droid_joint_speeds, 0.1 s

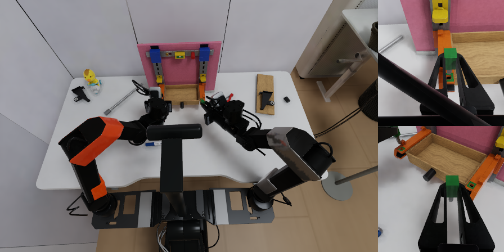R joints 39 86 -32 -41 -4 -1, 318 -106 161, 80 54 -26, 56 -83 -1, 12. L joints -50 106 -53 -37 47 -11, 382 74 147, 96 -3 -26, -4 -100 -2, 12. Camera -147 -32 806, 49 -1 -87, -5 -100 -1

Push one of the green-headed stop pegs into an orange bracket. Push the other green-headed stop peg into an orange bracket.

[0.00, 0.00, 0.00, 0.00, -0.01, -0.03, 1.00, 0.00, 0.06, 0.07, -0.11, 0.03, -0.01, 1.00]
